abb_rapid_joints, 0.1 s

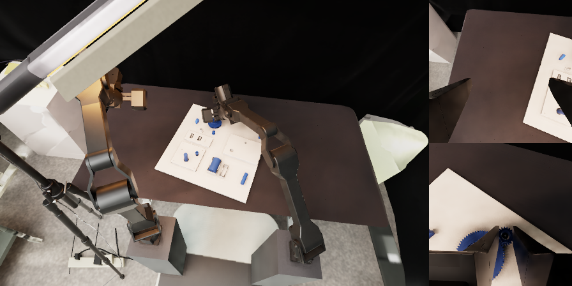R joints 32 142 117 -25 7 10, 540 66 44, 60 23 -77, 34 -94 -1, 12. L joints 26 84 93 -65 11 16, 335 376 282, 58 6 -81, 11 -99 0, 86. Camera -165 42 848, 56 3 -83, 11 -99 3
T_ROB_R: MoveAbsJ [32.4,142.2,116.5,-25.1,7.4,9.8], vmax, fine, tool0;
T_ROB_R: g_MoveTo 12.0;
T_ROB_L: MoveAbsJ [25.9,84.1,93.5,-65.5,11.1,15.9], vmax, fine, tool0;
T_ROB_L: g_MoveTo 86.0;

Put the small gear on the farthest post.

T_ROB_R: MoveAbsJ [32.4,142.4,115.6,-24.0,7.5,10.0], vmax, fine, tool0;
T_ROB_R: g_MoveTo 0.0;
